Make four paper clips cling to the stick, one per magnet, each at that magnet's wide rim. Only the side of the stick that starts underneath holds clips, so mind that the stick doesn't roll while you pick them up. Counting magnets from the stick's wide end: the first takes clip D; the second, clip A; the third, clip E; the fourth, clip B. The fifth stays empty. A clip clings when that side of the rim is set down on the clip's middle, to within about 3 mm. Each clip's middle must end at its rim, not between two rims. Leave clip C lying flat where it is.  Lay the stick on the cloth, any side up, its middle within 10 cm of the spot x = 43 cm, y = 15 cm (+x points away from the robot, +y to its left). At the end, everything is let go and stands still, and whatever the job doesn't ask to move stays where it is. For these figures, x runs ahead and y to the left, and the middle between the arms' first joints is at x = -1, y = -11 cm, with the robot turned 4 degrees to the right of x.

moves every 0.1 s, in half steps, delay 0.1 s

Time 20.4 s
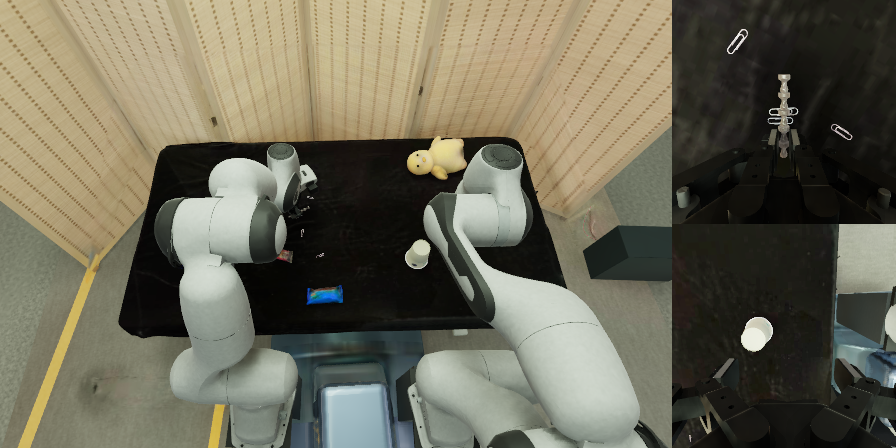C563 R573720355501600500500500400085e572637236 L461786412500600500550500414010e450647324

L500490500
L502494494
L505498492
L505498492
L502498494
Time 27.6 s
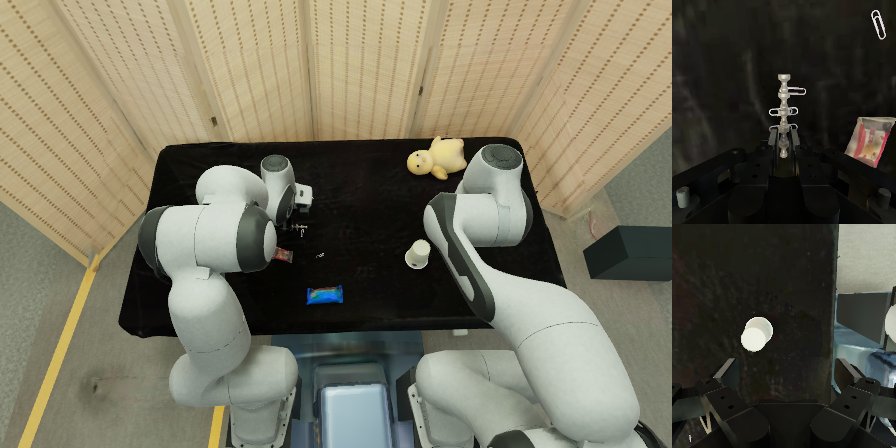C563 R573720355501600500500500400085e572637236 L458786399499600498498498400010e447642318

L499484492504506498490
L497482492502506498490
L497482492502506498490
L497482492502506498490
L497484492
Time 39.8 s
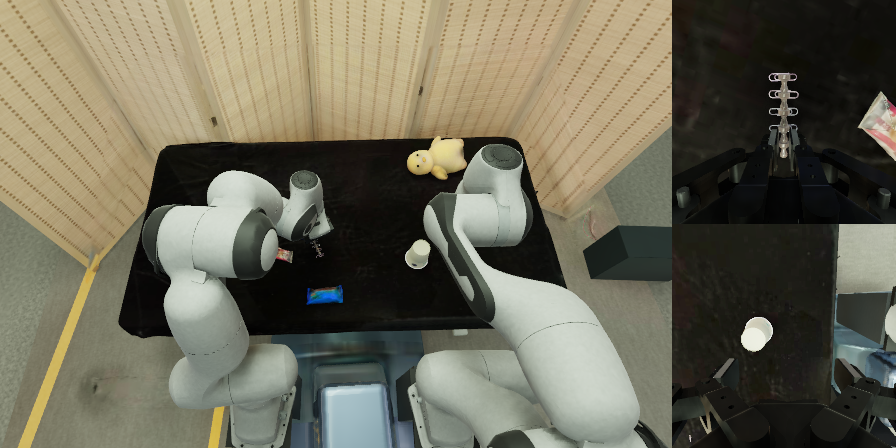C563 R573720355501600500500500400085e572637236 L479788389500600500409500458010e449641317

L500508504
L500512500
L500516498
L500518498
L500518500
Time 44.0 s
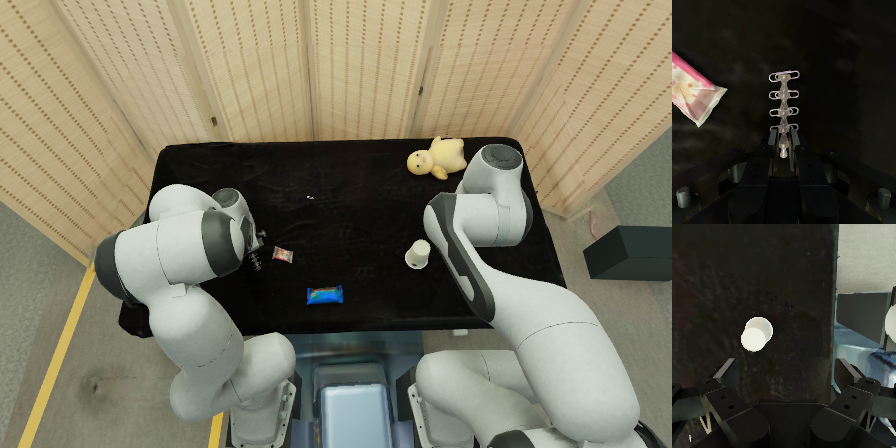C563 R573720355501600500500500400085e572637236 L428791378500600500409500458010e435638310

hold
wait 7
L500502498500500498528
L500502498500500498528
L500502498500500500528
L500500498500500500516
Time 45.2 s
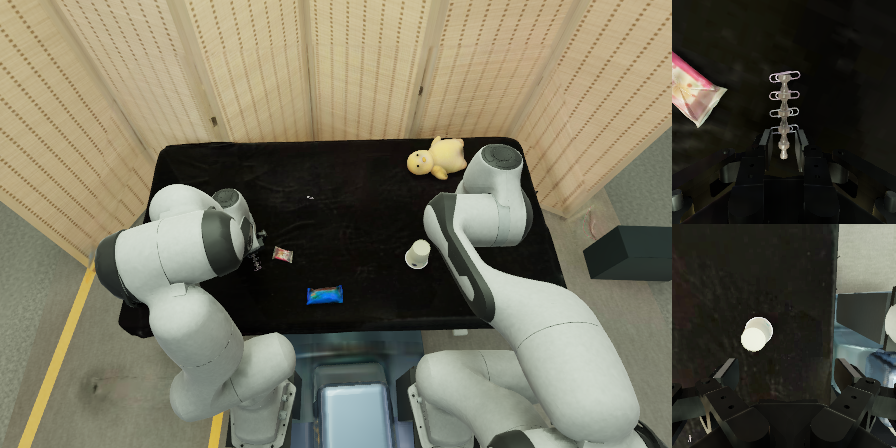C563 R573720355501600500500500400085e572637236 L429792378500600500409500458034e435639310

L498496500
L498492502
L500492502
L500492502
L500492502
L500492500
L500492500
L500492498
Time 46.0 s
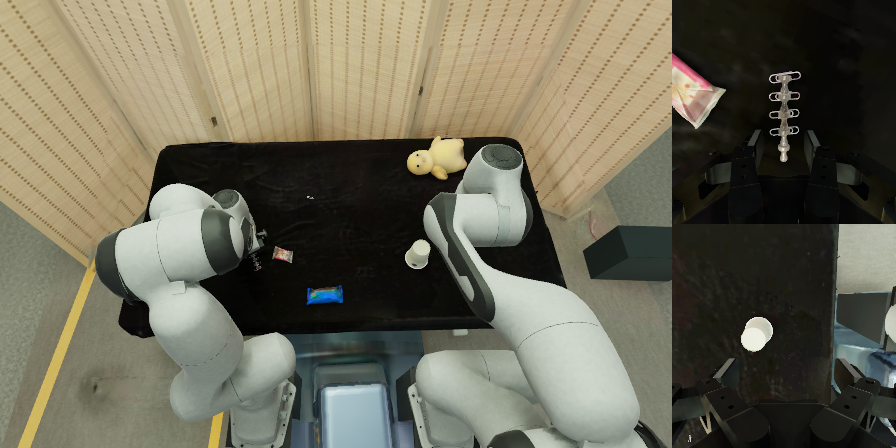C563 R573720355501600500500500400085e572637236 L428793378500600500410500457038e435639311

L500490498500500500522
L500488498500500500522
L500476496498500500536
L500466494498500500524
L503444492498500500525
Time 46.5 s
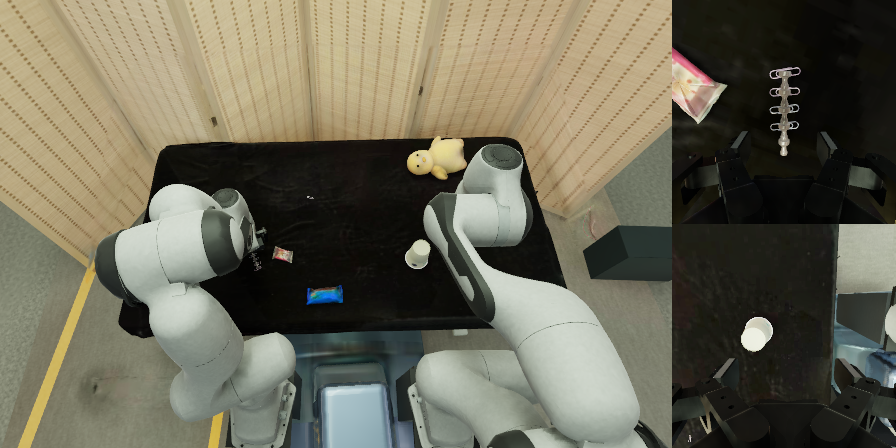C563 R573720355501600500500500400085e572637236 L428791379499600501410500457070e436638308

L505424492498500498515
L505410488498500498507
L503402486
L501412482
L503424480
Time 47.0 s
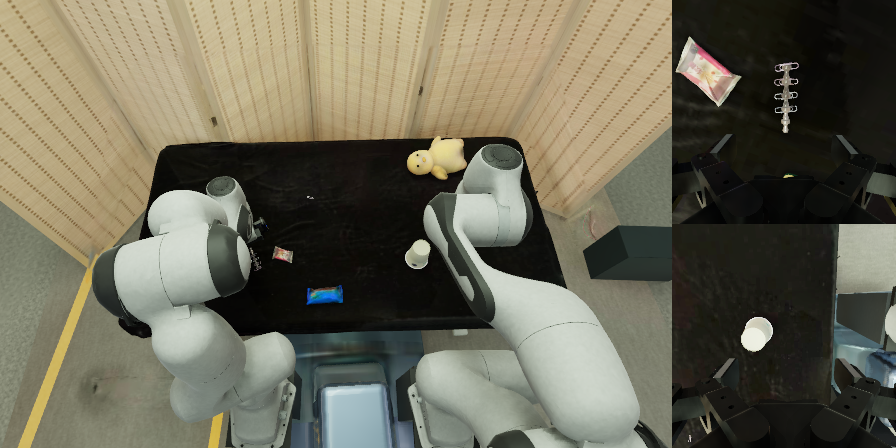C563 R573720355501600500500500400085e572637236 L428776380499600501410499457085e441633299

L506448478
L508466478
L508486478496502496500
L510498479496502494500
L509504481496502494500
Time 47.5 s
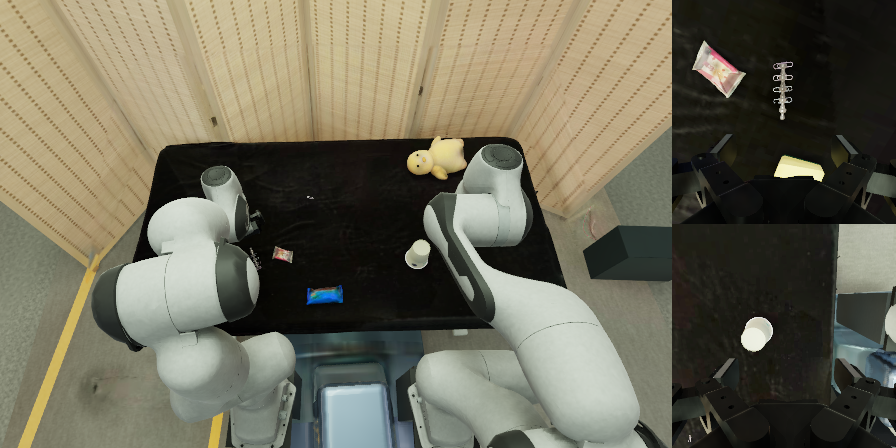C563 R573720355501600500500500400085e572637236 L427769380498600501410498457085e444631292

L509504481496500494500
L509504483
L509504483
L507502484
L503500488
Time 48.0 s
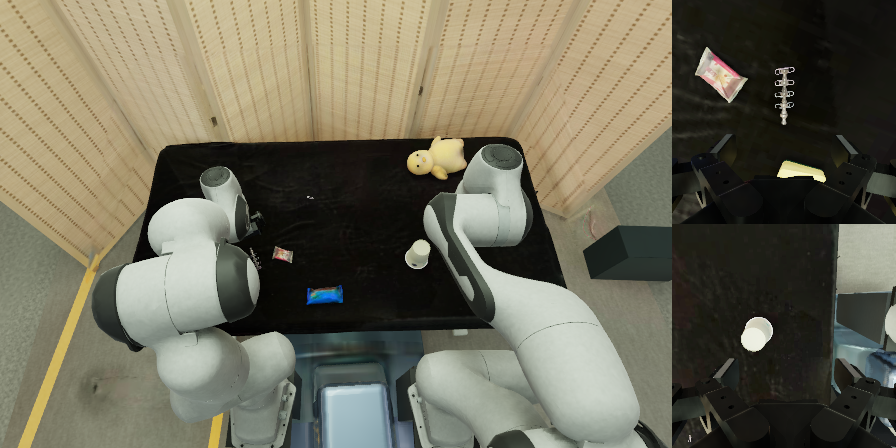C563 R573720355501600500500500400085e572637236 L428769378500600500410500457085e445631291

L500498494
L500496498
L500496500
hold
hold
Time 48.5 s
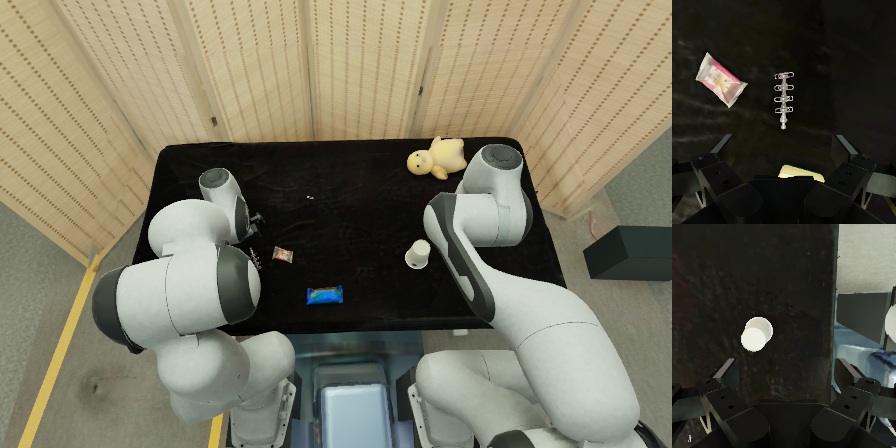C563 R573720355501600500500500400085e572637236 L428769378500600499410500457085e445630291

hold
hold
hold
hold
hold
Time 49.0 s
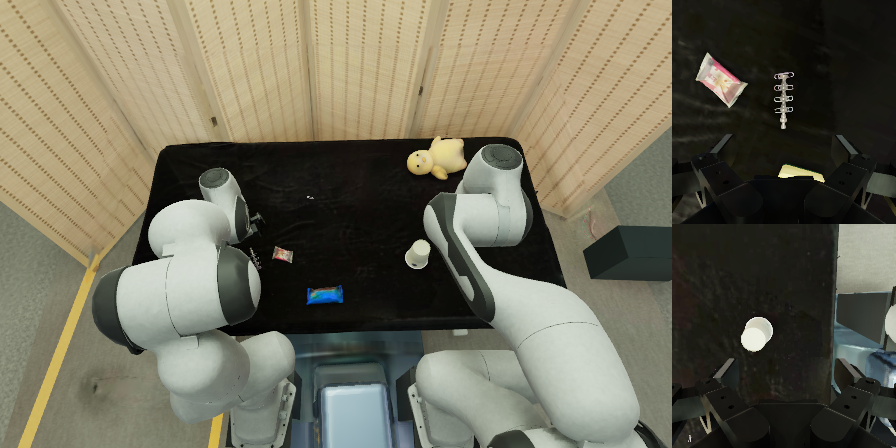C563 R573720355501600500500500400085e572637236 L428769377500600500410500457085e445630291

hold
hold
hold
hold
hold
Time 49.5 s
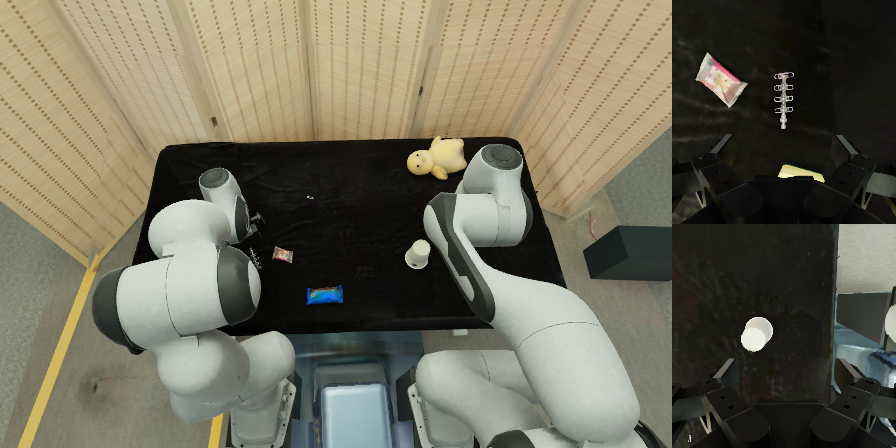C563 R573720355501600500500500400085e572637236 L428769377500600500410500457085e445630291

hold
hold
hold
